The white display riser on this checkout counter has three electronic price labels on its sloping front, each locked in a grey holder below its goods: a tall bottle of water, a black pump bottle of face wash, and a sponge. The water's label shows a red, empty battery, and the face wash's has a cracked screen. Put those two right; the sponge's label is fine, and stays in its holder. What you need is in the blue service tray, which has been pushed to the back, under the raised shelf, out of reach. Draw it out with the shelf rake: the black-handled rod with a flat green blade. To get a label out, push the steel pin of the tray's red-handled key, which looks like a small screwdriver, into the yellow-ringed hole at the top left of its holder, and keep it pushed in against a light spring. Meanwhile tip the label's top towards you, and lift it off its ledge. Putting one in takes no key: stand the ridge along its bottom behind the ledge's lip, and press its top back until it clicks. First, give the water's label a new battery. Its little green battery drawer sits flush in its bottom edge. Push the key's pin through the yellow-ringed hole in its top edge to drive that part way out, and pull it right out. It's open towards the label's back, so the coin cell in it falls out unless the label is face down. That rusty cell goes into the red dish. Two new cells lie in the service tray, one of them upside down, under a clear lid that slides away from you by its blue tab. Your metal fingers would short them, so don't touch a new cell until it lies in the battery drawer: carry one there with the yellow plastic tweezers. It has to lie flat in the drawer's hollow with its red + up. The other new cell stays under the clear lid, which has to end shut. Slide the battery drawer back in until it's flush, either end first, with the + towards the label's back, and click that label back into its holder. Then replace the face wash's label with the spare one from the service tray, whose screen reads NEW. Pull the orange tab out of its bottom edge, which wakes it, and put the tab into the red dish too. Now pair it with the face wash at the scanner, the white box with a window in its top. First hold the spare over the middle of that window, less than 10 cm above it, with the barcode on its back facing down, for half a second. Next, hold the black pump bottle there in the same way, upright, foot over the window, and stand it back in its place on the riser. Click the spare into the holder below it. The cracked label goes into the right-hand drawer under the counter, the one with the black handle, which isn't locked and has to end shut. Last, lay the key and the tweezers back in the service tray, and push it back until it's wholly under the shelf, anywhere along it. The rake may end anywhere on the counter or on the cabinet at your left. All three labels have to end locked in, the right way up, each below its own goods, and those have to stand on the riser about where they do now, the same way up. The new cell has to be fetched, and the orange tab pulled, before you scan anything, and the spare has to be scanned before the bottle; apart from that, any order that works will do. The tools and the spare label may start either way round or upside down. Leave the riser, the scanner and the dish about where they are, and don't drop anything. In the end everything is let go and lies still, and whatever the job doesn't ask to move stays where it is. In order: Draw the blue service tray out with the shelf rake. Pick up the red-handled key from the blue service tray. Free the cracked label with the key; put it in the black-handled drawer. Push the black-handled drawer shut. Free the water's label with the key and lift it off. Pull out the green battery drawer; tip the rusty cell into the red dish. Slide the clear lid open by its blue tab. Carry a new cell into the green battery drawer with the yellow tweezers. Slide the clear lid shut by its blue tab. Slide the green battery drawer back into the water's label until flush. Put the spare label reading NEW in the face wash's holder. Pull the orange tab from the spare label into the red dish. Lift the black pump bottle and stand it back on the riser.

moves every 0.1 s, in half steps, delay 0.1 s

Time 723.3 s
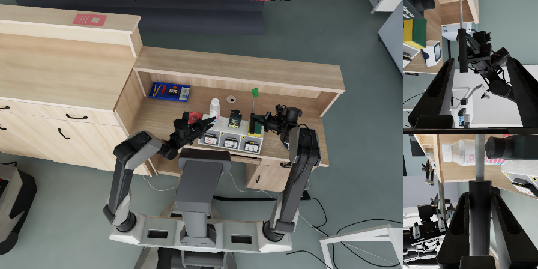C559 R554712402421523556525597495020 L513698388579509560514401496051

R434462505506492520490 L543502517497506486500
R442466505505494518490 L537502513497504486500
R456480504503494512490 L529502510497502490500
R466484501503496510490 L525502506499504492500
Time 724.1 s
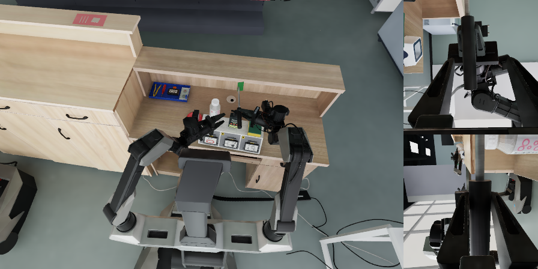C559 R539702404415507551507600498020 L523698392582501557502400499051

R486488501502498506490 L512500501500502494500
R486492501502498506490 L512502501
R486490499 L514502501498502496500
R486490499502498504490 L514500501
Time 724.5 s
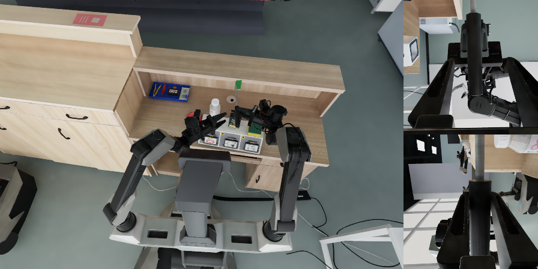C559 R536700404414503551503600500020 L525698393583499556499400500051

R492492501 L510500499
R498496500 L506502498
L504500498
R500496500
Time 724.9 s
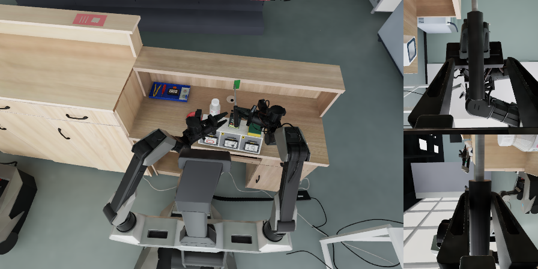C559 R535699404413502550502600499019 L526698393583499556499400500051

hold
L502502498
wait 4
L520502502
L537504505498502500500
L534504503
L527502506500502500500
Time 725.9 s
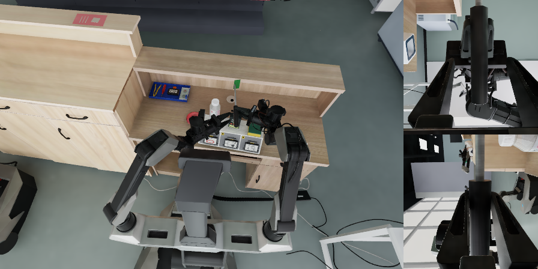C559 R535699404413502550502600500020 L531699393584500554499400501051

L523498510
L523498508
L518500505
L515500507
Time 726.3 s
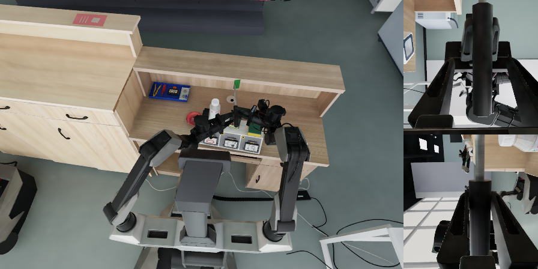C559 R535699404413502550502600500020 L535699394584500554499400501051

L513500509
L511498511
L513498511
L509498507
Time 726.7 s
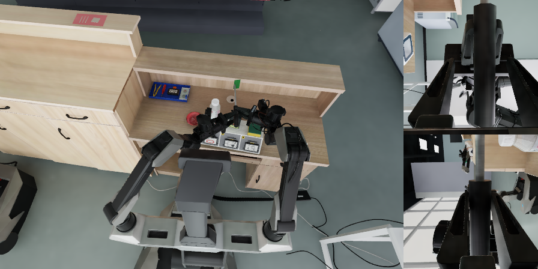C559 R535699404413502550502600500020 L538700396584500554499400501051

L502498504500500500460
L500498502500500500460
L498496502500500500462
L498500502500500502481
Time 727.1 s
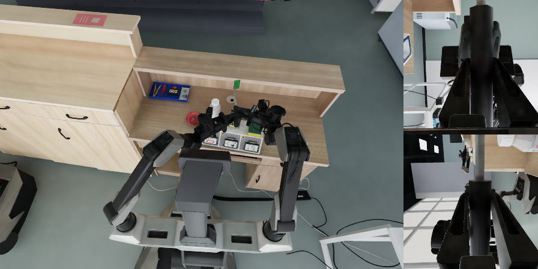C559 R535700404414502550502600499020 L538699396584499554498400501020

L498502502500500502481
L498502502500500500481
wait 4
R500498500500500500525
R500498500500500500525
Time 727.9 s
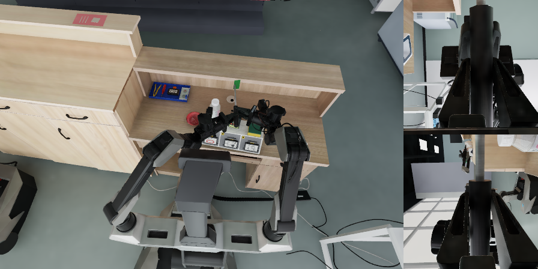C559 R535700404414502550502600499023 L538699396585499553499400501020

R500500500500500500521
L498494502
L498492502
L498492500
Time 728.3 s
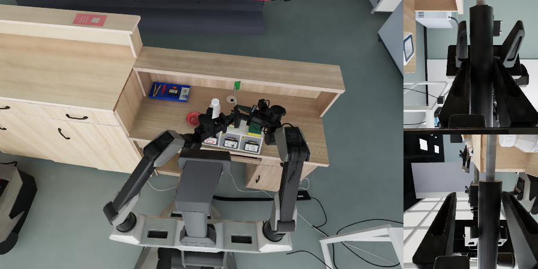C559 R535699404414502550502600500043 L538700396585500553499400502020

L498494500
L498494500
hold
R527500486
R552498472502500498500
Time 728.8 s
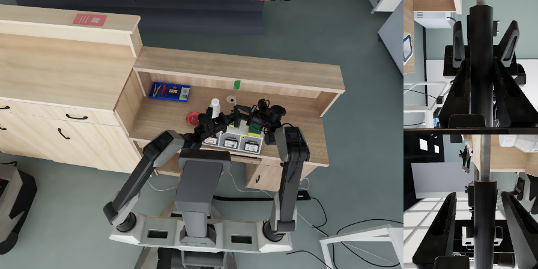C559 R535699403413502549502600500043 L538700396585500553499400501020

R566520471503508488500 L483498509501498508490
R562538475506512479500 L465496519503496516490
R552550474502510480500 L454490526503496516490
R550554476500510480460 L444490527503496518490
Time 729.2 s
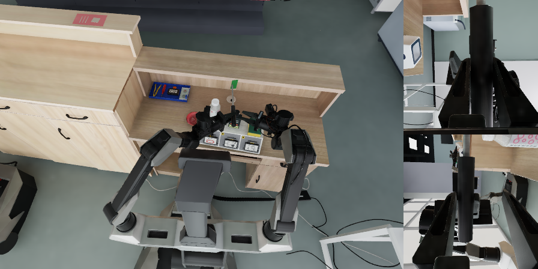C559 R546706397416509553513599503043 L533699399583505555507400500020

R552556478502512478460 L436496525504496524490
R555556479502512478470 L430498528504494526490
R537534487499508488490 L455496518501496514490
R537536487499508488500 L457502514501498514490
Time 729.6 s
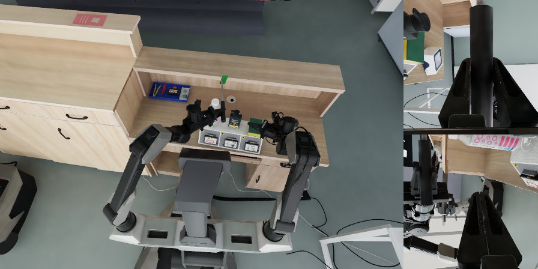C559 R554716393420519557526596504000 L521698404580515558521402497020

R543548484503508482500 L451516512500498522490
R555562479500512478500 L434518522500494526490
R539542487499508486500 L453506518501496516490
R539544485497508488500 L455510514501498516490
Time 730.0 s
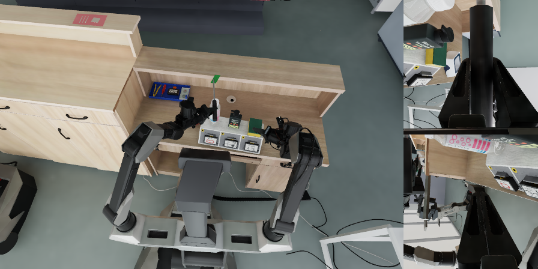C559 R560723391425526561538592507000 L513701407576525560534406497020

R545550482501508482500 L449526512500498522490
R556562477500510478500 L433534520498496526490
R558564477498510478500 L432536524498496526490
R558564477498510478500 L436540523498496526490
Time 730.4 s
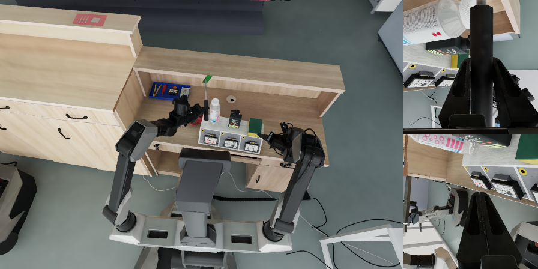C559 R569733387433535565552585508000 L501706410570538561550414496020

R556562475498510478500 L438544523498496526490
R537542483497508488500 L461528513499496516490
R539540483497506488500 L463530515499498514490
R547546480500506480500 L457542518500500520490
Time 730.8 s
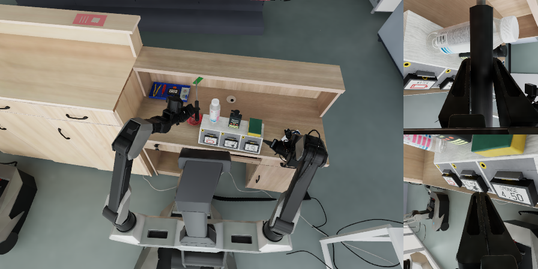C559 R577741384440542568563577507000 L492712413563546562561421496020

R556556473498508476500 L444554527496498526490
R538542479497506486500 L461540519495498516490
R539540481495506488500 L466536521499498516490
R546546478498506480500 L458542524500500522490
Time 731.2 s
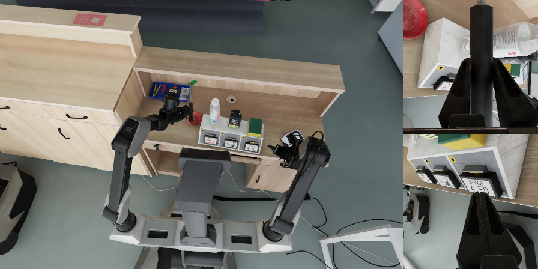C559 R584749380448549570573568506000 L483720417556555562572431497020

R554556472496506478500 L448552528498498524490
R536542479495504486500 L462540521497498516490
R538540479495506486500 L465540519499500516490
R546544478498504480500 L460544523500502520490
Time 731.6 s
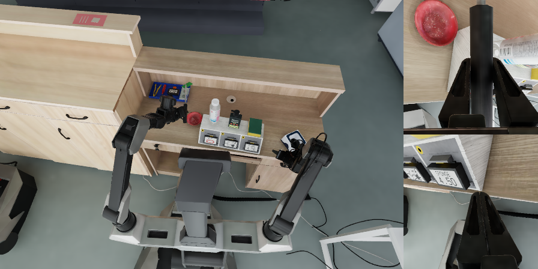C559 R592757377457556571582558504000 L476728421548562562581441497020

R554554472496504478500 L448552530500500524490
R538542479495504488500 L462540521499498516490
R539540481497504488500 L464538521499500516490
R547544482498504480500 L458542526500504522490
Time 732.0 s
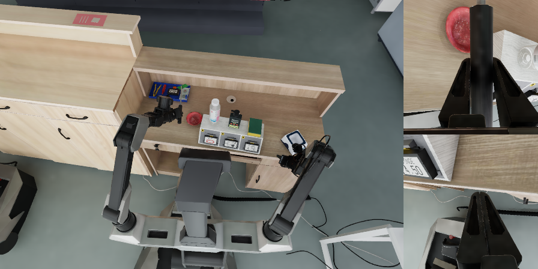C559 R600764373465561571588547504000 L468736425540568561588453495020

R556552477496504476500 L446550532500502524490
R539538483497504486500 L462540521497500516490
R541538485497504486500 L463538519497500516490
R551544486498502478500 L460538525502504522490
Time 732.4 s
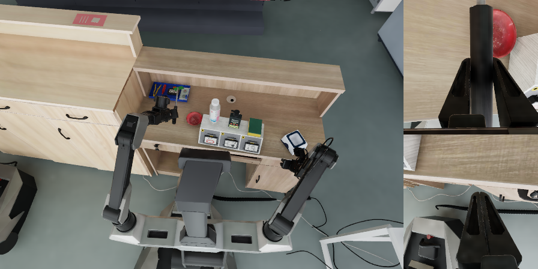C559 R608771371474566570594534502000 L459744430531573561594466493020

R559554481498504476500 L446548532502504524490
R539538485497504488500 L461538519499502514490
R539540485495504488500 L463538517497502516490
R549542490498502480500 L460536521500504522490
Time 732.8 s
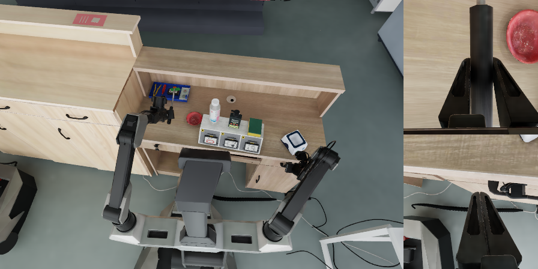C559 R616778369484569570598521502000 L451751434523576560597479490020

R553544490498504480500 L456538526500504520490
R537540487497504486500 L461536517497502514490
R531532489497502488500 L469528513499502512490
R527526492499502490500 L477522510499502512490
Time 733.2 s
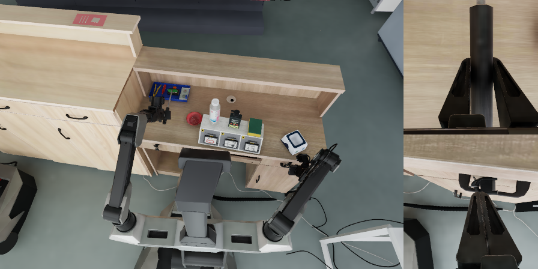C559 R624785368493571570600509501000 L444757438515579560599491487020

R528522494499502492500 L479518510501502510490
R523520492499502492500 L481518508499502508490
R520518494500502494500 L482516505498500506490
R515516493498502494500 L486512505498500506490
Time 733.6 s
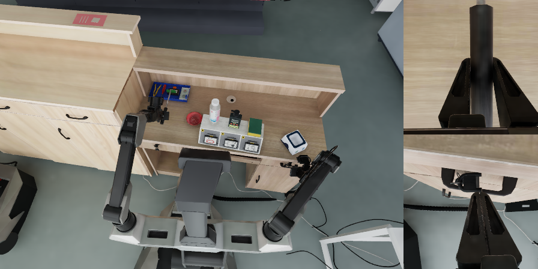C559 R628788367497571570600504501000 L440759440512579560599496486020

R516514495498502494500 L488512505498500506490
R516512495 L488512505500502506490
R518512495500502494500 L486512505500502506490
R514510495 L490510503
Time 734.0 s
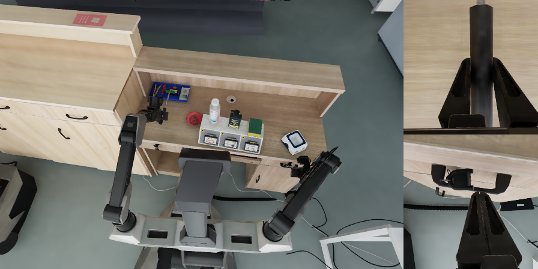C559 R630789367500572570600500500000 L438761441509579560599500484020

R506506496 L496508500
R504504496 L500506500
R504502498
R504504496
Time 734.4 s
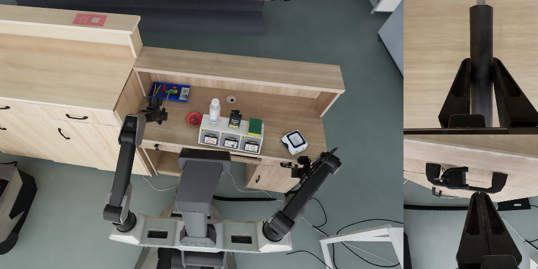C559 R630790367500572570600499500000 L437761441509580560599501484020

R504504496
R504502498
hold
hold
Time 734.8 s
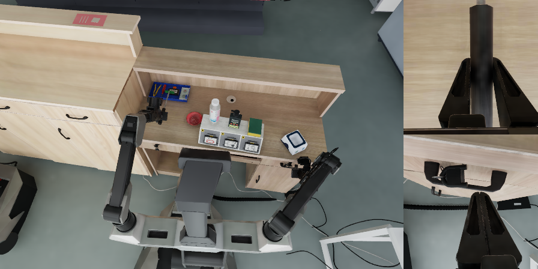C559 R631790367501572570600499500000 L437762441509580560599501485020

hold
hold
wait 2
R497514512500500502500 L502518498500498498490
R494530527 L504536498498498494490
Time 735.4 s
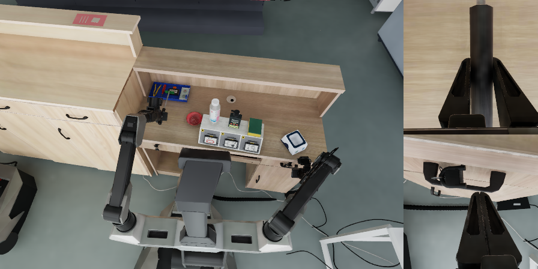C559 R632790367501572570600499499000 L437762441509579560599501485020

R490538529 L504552496
R486538525 L502560496
R490530519 L497536490496500500490
R491526515 L497514482
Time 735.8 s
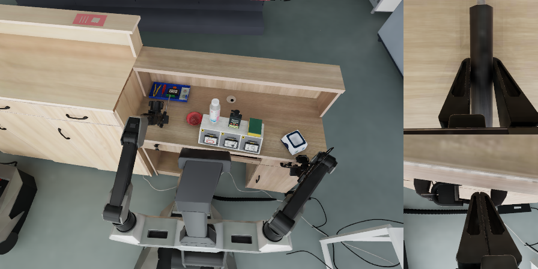C559 R632796372502571570600499499000 L438772440509581558599499485020

R491522513 L496498474
R491522513 L497496468496500500490
R492518503 L497496460
R491512493 L496496454
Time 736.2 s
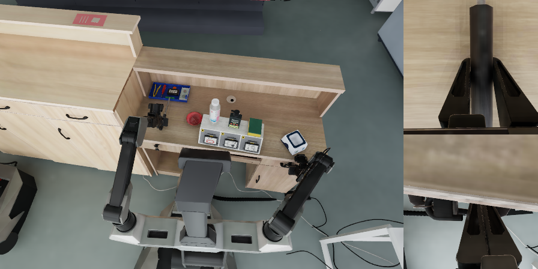C559 R631799374501571570600499499000 L437770436509581558599499485020

R493508487 L495498440494500500490
R493506483 L494500430492498501490
R490508477 L494500426492498501490
R490510473494500504500 L494504424492500501490
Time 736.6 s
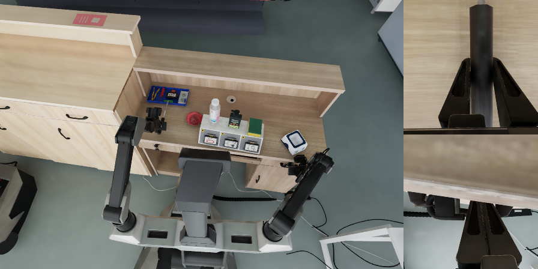C559 R631799374501570571600498500000 L436769426509581557599499486020

R489514463488502505500 L494504424492500501490
R488516455482502505500 L496504424492500501490
R485518445480504506500 L498504424490500501490
R485518439480504506500 L496504424490500501490
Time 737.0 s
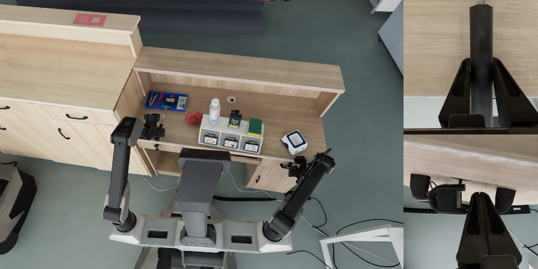C559 R631798370501573569600497501000 L434768414508583556599499487020

R482518429476504506500 L496504426492500501490
R482518421474504506500 L496504426492500501490
R479520409477504508500 L496502428492502501490
R476520404481504510500 L496502430492502501490
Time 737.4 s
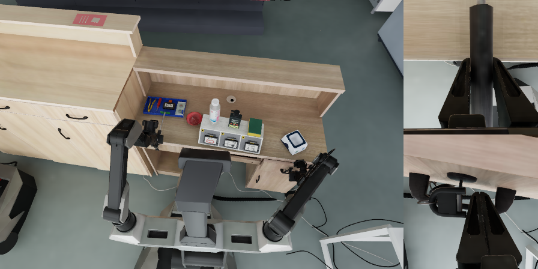C559 R629798360501578562600496503000 L433767402508584554599499487020

R476520398485506509500 L497504434492500501490
R475518394489506507500 L499504438492500501490
R477520412491506507500 L498504450492500503490
R477520414489508509500 L498504452494500500490
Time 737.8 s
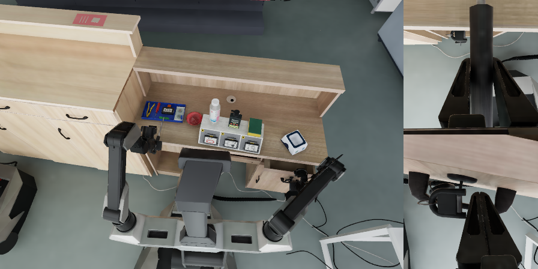C559 R627799346501580560600496502000 L432767393507585552599499487020

R475518410491506509500 L498502448494500500490
R477516418491506509500 L498504452494502500490
R475518414491508509500 L498502450494502500490
R475516410491506509500 L497502444494500500490
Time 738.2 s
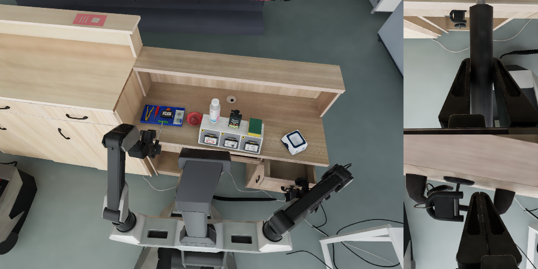C559 R625799334502580560600496503000 L432766387507585552599499488020

R476516430491506509500 L498504454492500501490
R477516436491508511500 L498504454492500501490
R477514438495504508500 L496502448494500500490
R479510442495506508500 L495502436492502501490
